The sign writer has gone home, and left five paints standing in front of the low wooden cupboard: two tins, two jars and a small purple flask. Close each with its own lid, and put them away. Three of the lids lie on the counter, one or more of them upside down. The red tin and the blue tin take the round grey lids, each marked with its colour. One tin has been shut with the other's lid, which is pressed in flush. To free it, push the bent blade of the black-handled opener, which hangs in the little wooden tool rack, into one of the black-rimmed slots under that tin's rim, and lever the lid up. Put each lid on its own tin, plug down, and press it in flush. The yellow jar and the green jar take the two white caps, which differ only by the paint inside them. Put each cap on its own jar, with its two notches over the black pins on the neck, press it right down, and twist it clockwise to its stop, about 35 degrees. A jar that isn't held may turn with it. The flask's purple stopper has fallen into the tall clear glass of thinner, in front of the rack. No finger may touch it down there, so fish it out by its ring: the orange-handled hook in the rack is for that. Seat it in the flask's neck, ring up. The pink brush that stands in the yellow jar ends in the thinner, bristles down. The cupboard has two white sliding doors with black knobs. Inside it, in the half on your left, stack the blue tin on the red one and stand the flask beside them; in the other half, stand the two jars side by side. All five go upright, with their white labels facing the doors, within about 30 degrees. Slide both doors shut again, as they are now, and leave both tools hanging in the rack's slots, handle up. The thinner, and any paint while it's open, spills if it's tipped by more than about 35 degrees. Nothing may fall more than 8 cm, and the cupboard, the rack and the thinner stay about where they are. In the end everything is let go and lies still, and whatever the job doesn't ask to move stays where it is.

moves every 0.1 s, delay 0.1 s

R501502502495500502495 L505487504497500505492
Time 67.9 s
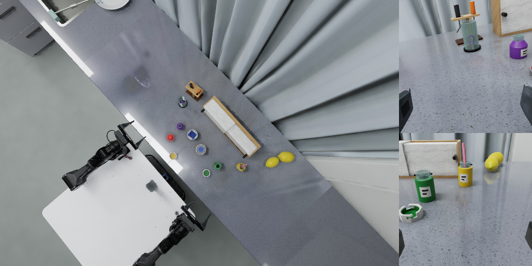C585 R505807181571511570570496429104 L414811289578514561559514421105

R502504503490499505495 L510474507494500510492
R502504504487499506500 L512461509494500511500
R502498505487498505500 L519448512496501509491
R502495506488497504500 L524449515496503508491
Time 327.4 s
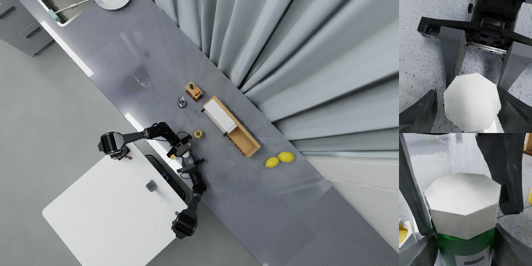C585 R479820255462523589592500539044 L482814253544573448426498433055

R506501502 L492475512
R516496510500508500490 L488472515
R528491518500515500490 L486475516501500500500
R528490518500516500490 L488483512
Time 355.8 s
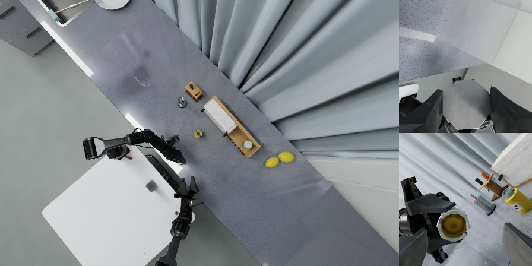C585 R486788223508488599565576504063 L478789242569545443555416501043

R508491510502504497500 L492505519521505491490
R514483521503507494500 L493505518519504493490
R517478526504509492500 L495505517516503494490
R519478530504511491500 L495506518517503494490
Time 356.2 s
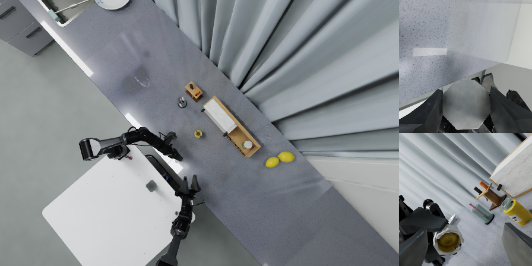C585 R489784226513485598568573502063 L474789247570549448545413479043

R520480532503513490500 L495506519518504493490
R516484526502511491500 L497506517516503494490
R516485528502512491500 L496506518517503494490
R516485532501513490500 L494506520519504494490
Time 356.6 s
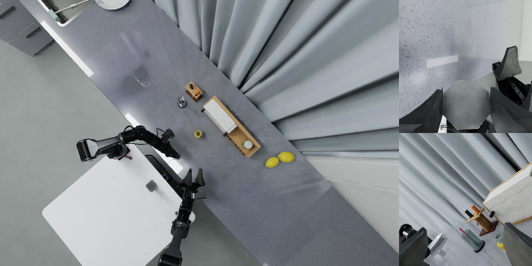C585 R496779235526482595574567493063 L471790251570552452538415463043

R510487525501510491500 L497505518515503496490
R509489526500512490500 L496506519517503496490
R509490530498513490500 L495506522519503495490
R508494536496516489500 L493506525522504493490
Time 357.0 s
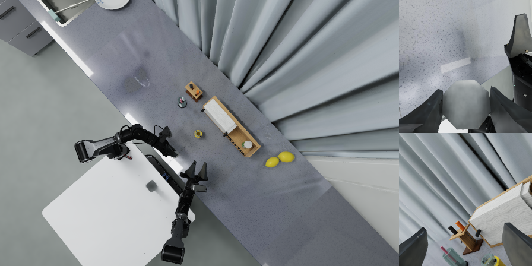C585 R502778244538482591577560480063 L468790254570556456531421447043

R507497536494516489500 L492507526524505494490
R502503534491516489500 L492507526524506495490
R499505533490515490500 L492507526524506495490
R494509531488513491505 L491507527524506495490
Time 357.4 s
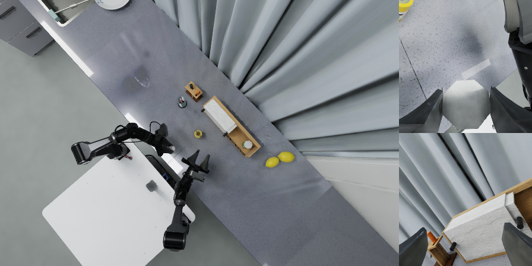C585 R506782256555487583576550458063 L463791260570561464520434428043

R490512530487512492505 L491508527525505496490
R485515527485510492500 L491508528525505497490
R482516526484508493500 L491508529525505497490
R479517524484506494500 L491507529524505498490
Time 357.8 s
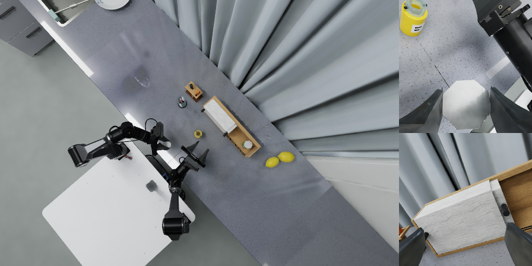C585 R505792266568500574569536437067 L458791265570565472509453412043

R477517522484504494500 L491507529524505498490
R480506516490501495500 L496506523518503499490
R479504514491499495500 L497506523517503499490
R478502514492498496500 L498506523516502500490
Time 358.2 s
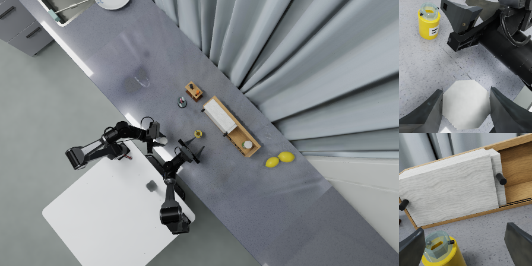C585 R500804271574513566563520425067 L453792270570569480501472404043

R479501514492497496500 L497506523516502500490
R482495511496496496500 L500506521512500500490
R483492510497495496500 L502505520510500499490
R484490510498495496500 L504504520510500499490
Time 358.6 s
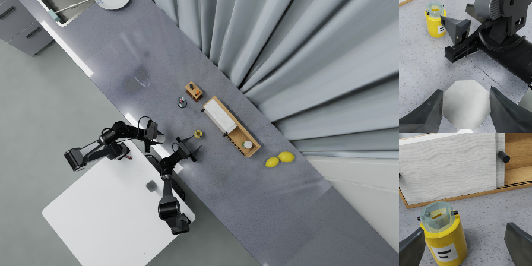C585 R497812273576521561560510421067 L450792273569571486495484401043

R485489510498495497500 L505503519510500499490
R486487510499495497500 L506502518509499499490
R486485509500494497500 L506502519508498499490
R487484510501494496500 L506501519508498498490
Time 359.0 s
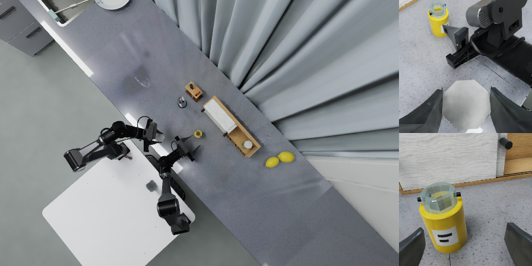C585 R495816273578526558559504419067 L449792274569572488492491401043

R487484510501494496500 L506501519508498498490
R487484510501494497500 L507501519508498498490
R488483510502494497500 L507502518507498498490
R489480510504493497500 L508502517506497499490
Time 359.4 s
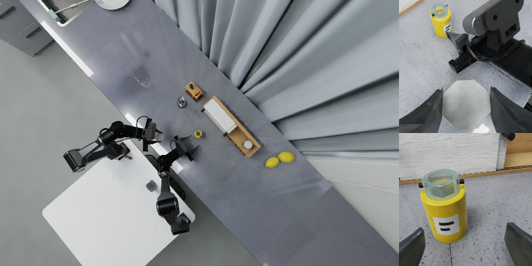C585 R494818273578529555558500418067 L448792275569572490490495401043

R490478510505493497500 L508502517505496499490
R491476510505493497500 L509503516504496499490
R491476510505493496500 L509502516503496498490
R491476510506493496500 L509502514503497498490
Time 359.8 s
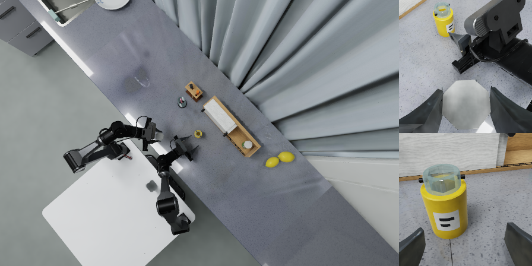C585 R493819273578530555558499418067 L448792277569572492490498400043

R491476510506493497500 L507502510502498499490
R492478509505493497500 L504502506
R495481508504494498500 L502501503
R496487505503496499500
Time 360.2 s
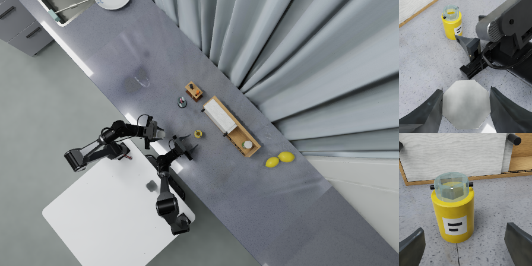C585 R492816274577527558561499420067 L450792279570571494492499400043

R498494503
R499498501
hold
hold
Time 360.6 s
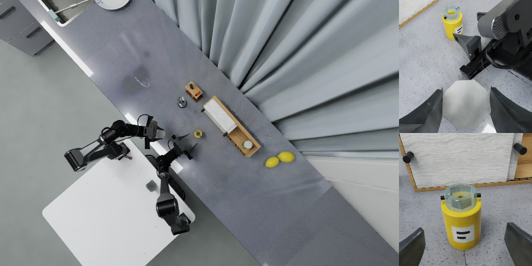C585 R491814275575525561563500422067 L450793279570571494492500400043

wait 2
R509507509501499500500
R519515519
R517514517
R518516513
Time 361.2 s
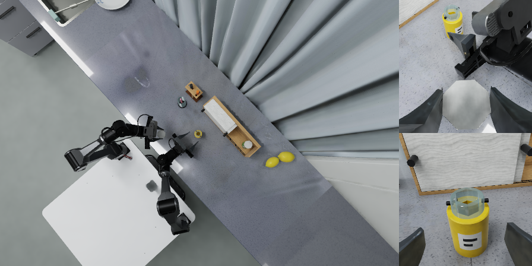C585 R493814279574524563564502423067 L450793279570571495492500400043

R516515511
R516513512
R516513511
R512510505
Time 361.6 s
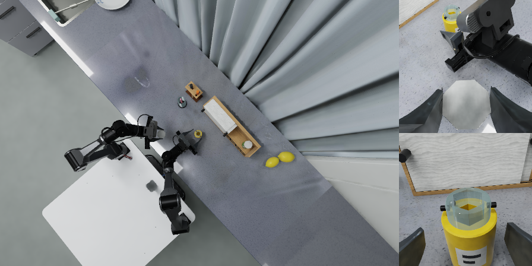C585 R498818283574524563564502424067 L450793279570571495492500400043

R507507500499502499500
R504504498
R503504498
R503503498
R503503498
R503503498
R503503498
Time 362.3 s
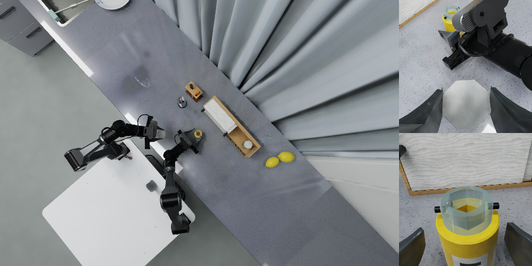C585 R499820284574525563564501423067 L450793279570571495492500400043

R502502499
R502501499
hold
hold
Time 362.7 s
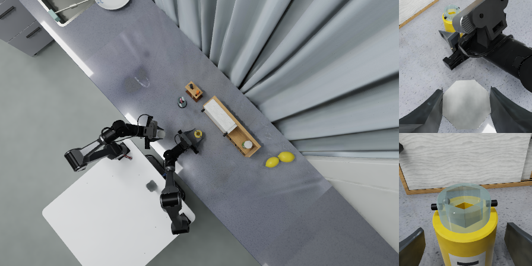C585 R499820283575524562564500423067 L450793279570571495492500400043

R501500500500501500460
R501500500500501500460
R501500500500500500460
R500501499500500500460
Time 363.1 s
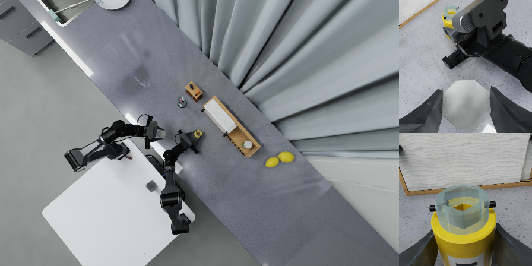C585 R500820284575524561563501422044 L450793279570571495492500400043

R500501499500500500460
R500500500499500500460
R500486500499498500490
R500472500499496501490
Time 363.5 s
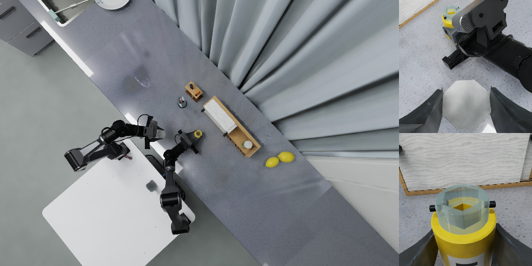C585 R500820284575524561563500423044 L450793279570571495492500400043

R497475504500488500490
R495479507502481499490
R491486509502477499490
R487490509502475499490
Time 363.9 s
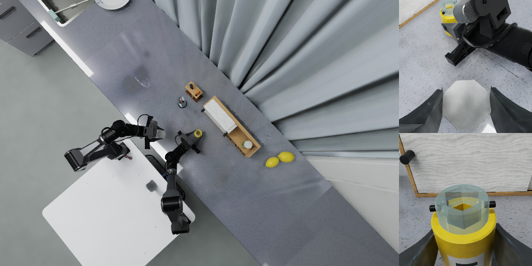C585 R499817284567526570572499431044 L450793279570571495492500400043

R483489507502475499490
R481487504503476500490
R480486499504477500490
R480486496504478500490
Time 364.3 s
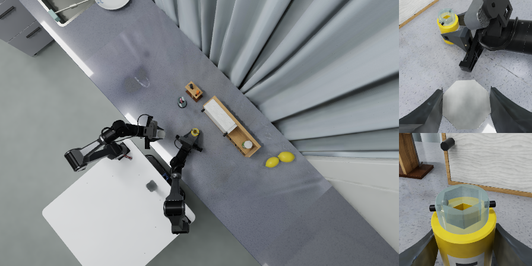C585 R494818286544528585589498455044 L450793279570571495492500400043

R481486493504480501490
R481485491505481501490
R481482489507482501490
R481480487508482501490
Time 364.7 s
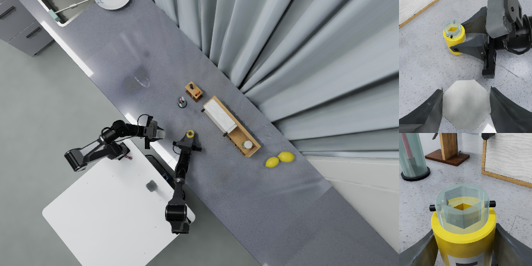C585 R486819283520530593598498479044 L450793279570571495492500400043

R478480484508481502490
R476479482508481503490
R474480478508480503490
R472481474508479504490
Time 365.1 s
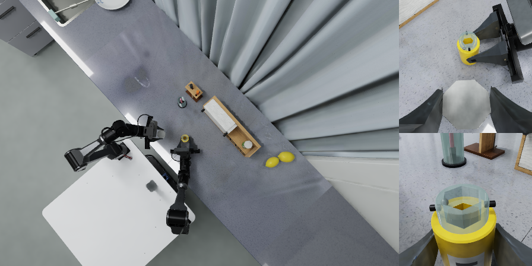C585 R478819276497531595600497504044 L450793279570571495492500400043

R472484471508480505490 L509505489499506498490
R473485470507480505490 L518511478497513496490
R481485480507487506490 L518512479497512496490
R489497487506492505490 L518515472497515495490
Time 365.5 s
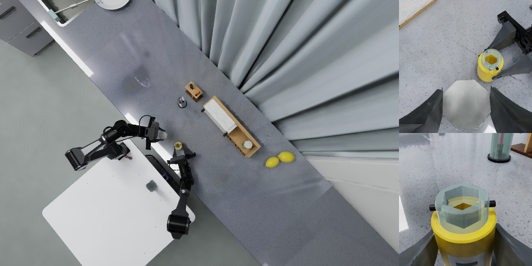C585 R468819265472530591595496530044 L453794277571570490485500401043

R493509492505495505490 L517516468497517494490
R499508497504499505490 L513513473497514495490
R503504502503502505490 L513512476497511496490
R506502505501504505490 L514511477497508497490
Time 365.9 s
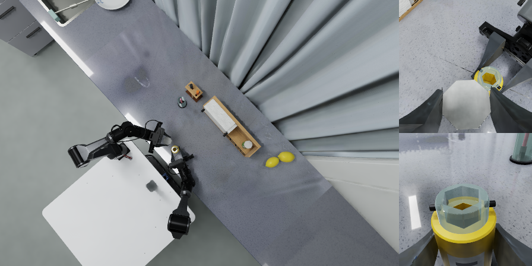C585 R464820261463526589592496539044 L458799270572566478470500405043

R507503505500505506490 L514511477497508498490
R507503506500505506490 L511509479497507498490
R507502506500505505490 L506506483497505499490
R507502505500505505490 L505505485497503499490
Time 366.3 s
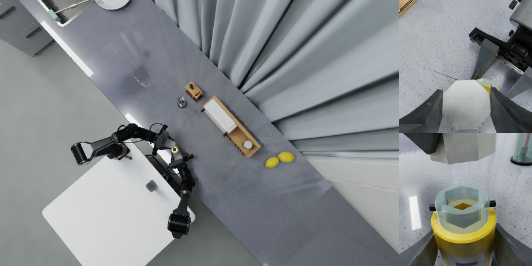C585 R464820261463526589592496540044 L463802266572564473463501407043

R507503505500505505490 L505504486497503500490
R507503506500505505490 L505504486497503500490
R507502505500505505490 L505503487497503501490
R506502504500504503490 L505502487497502500490
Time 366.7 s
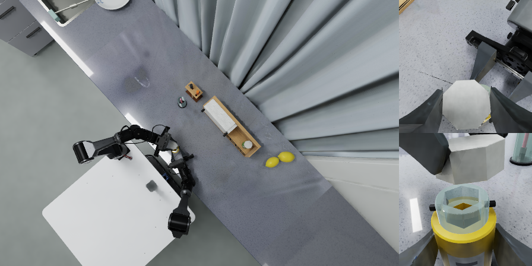C585 R464820261463524590592498538044 L465804264571564472462502407043

R504502502499503501490 L505501487497502500490
R502502501 L504499488497502499490
L502497489497502500490
L500496491497502499490
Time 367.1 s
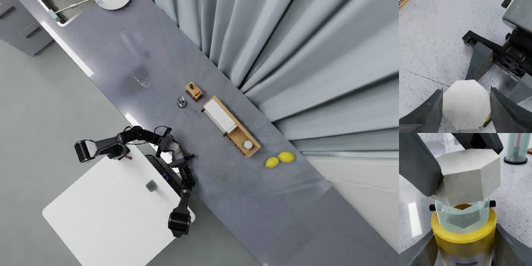C585 R466820262465523591593500536044 L467806262571564471462501408043

L499496491497502500490
L499496491
L499496492498502500490
L499496493
L499497494
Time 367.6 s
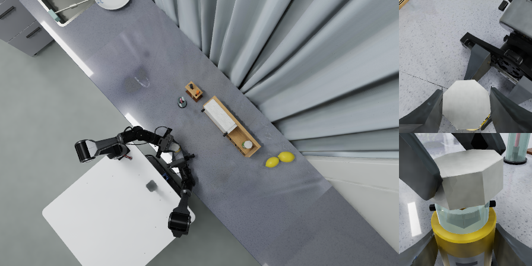C585 R466820262466523591594500535044 L468805262571564471461501408043

L499498495
L499498497
L499498499
L499498500
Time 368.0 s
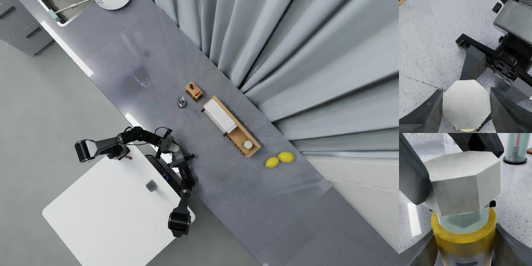C585 R466820262466523591594500535044 L467805260570564469460500408043

hold
L500498501
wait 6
L499500501
L498500503499501501490
L499501502
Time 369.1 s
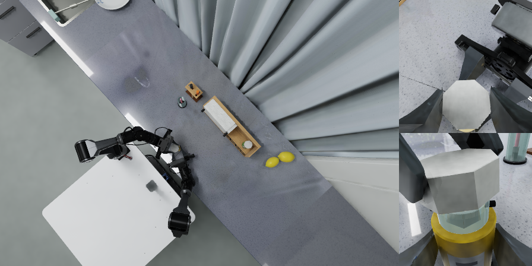C585 R466820262466524591594500535044 L467805260570564468459500409043

L499501502
L500502502
L500502502
L500502501
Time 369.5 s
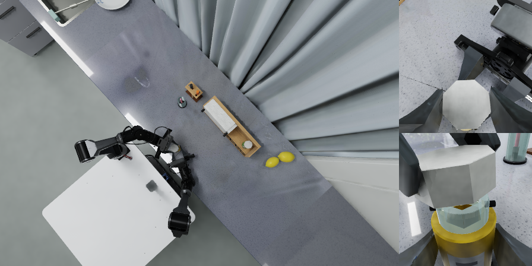C585 R466820262466524591594500535044 L467804260570564468459498409043

L501503501
L501503501
L500502501
L500502501
L500502501
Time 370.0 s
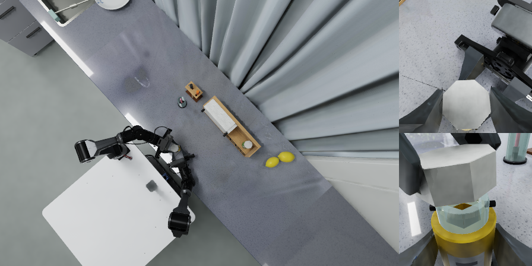C585 R466820262466524591594500535044 L467804261570564468459499409043

L500502500
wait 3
L501505499
L502510497500498501490
L501509498500499501490
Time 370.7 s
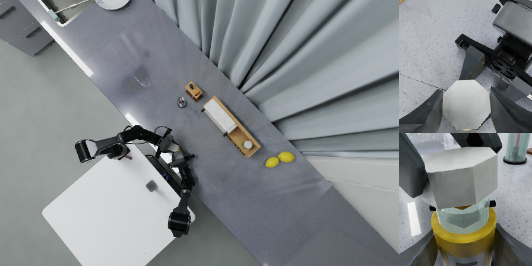C585 R466820262466524591594500535044 L467805261570564468459499409043

L499506500501500501490
L498504500
L498503500
L502503498500499501490
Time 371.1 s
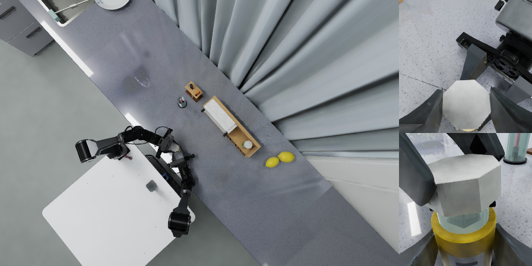C585 R466820262466524591594500535044 L467806261570564468459499409043

L506503497
L505503498
L502501498501500500490
L501504500501499500490
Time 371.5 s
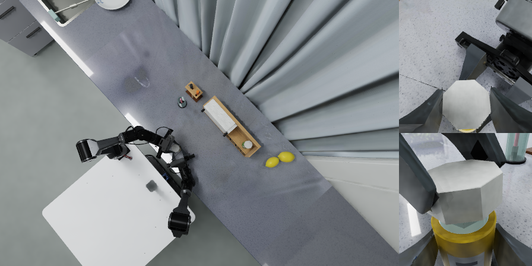C585 R466820262466524591594500535044 L468807260569565468459498409043

L501508501
L501510502500498500490
L501512503
L501513501502498505490
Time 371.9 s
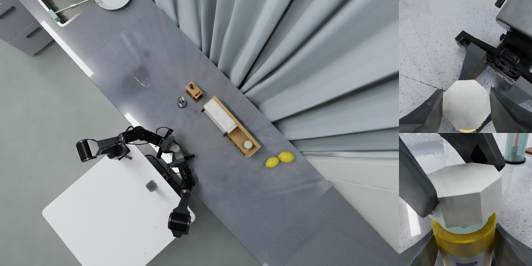C585 R466820262466524591594500535044 L468808260570564468460498409043

L500513500505500510490
L500513499506500511490
L500509500505500507490
L499507500503500504490
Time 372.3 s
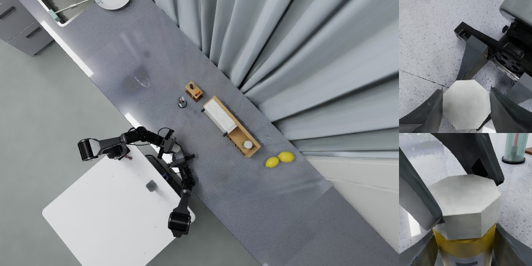C585 R466820262466524591594500535044 L468810260565570470460498408043

L499507500
L499507500
L500507500
L500507500
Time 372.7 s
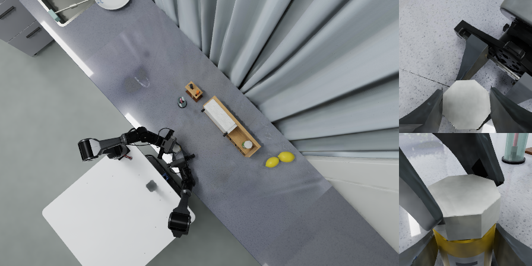C585 R466820262466524591594500535044 L468810260564571471460499409043

L499506500
L499506500
L499506500
L499506500
L499506500
L499506501
L499506501
L499506500
L499506501
R500498501501496501490 L500505502500504501490
R500496502501492501490 L500504502500508500490
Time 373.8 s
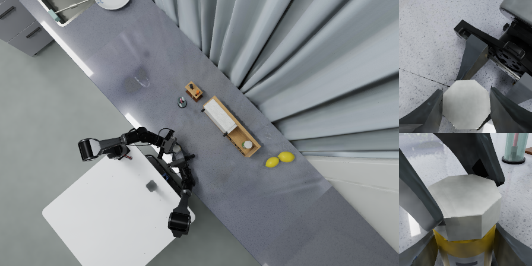C585 R466820262466524591594500535044 L468810260564571471459500409043

R499496502501488501490 L500504502500511500490
R498497502501487501490 L499504501500513500490
R497497501501486501490 L498504500500514500490
R497497501501486501490 L498504499500514500490
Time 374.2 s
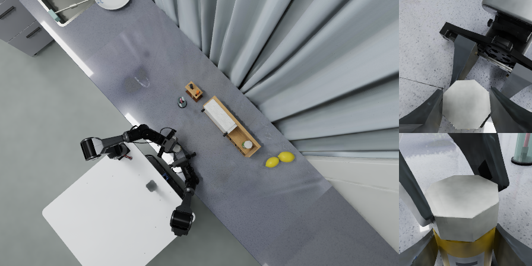C585 R467820263456524587589500545044 L469810260560571464449500414043

R497497500500486501490 L497503499500514500490
R497497499500486501490 L497503499500514500490
R496498498500486500490 L496505498500514501490
R495500496500485500490 L495506497500515502490
